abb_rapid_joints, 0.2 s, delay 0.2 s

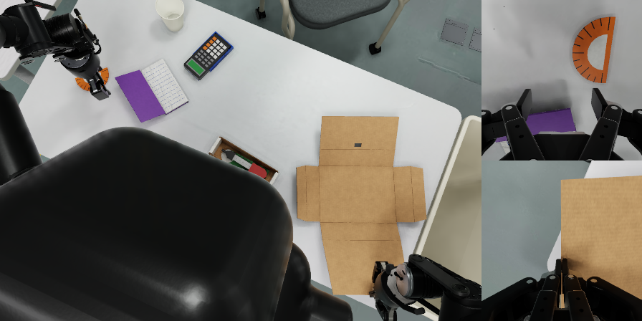R joints 45 -69 -17 109 -8 -18 -42, 80 -412 102, -24 -12 -96, 87 41 -27, 3. L joints -79 49 45 -74 103 -22 -21, 266 442 71, 0 -1 -100, 69 72 -1, 71. Camera 89 -55 1047, 15 7 -99, 44 -90 0
T_ROB_R: MoveAbsJ [45.2,-68.6,-17.5,109.5,-7.7,-17.9,-41.7], vmax, fine, tool0;
T_ROB_R: g_MoveTo 3.2;
T_ROB_L: MoveAbsJ [-78.5,49.2,44.9,-73.6,103.3,-22.4,-21.1], vmax, fine, tool0;
T_ROB_L: g_MoveTo 71.0;

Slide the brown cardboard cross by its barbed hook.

T_ROB_R: MoveAbsJ [57.1,-54.2,-35.7,105.5,11.1,-25.2,-44.4], vmax, fine, tool0;
T_ROB_R: g_MoveTo 0.0;
T_ROB_L: MoveAbsJ [-70.6,46.5,45.9,-55.6,105.4,-12.9,-31.7], vmax, fine, tool0;
T_ROB_L: g_MoveTo 72.1;
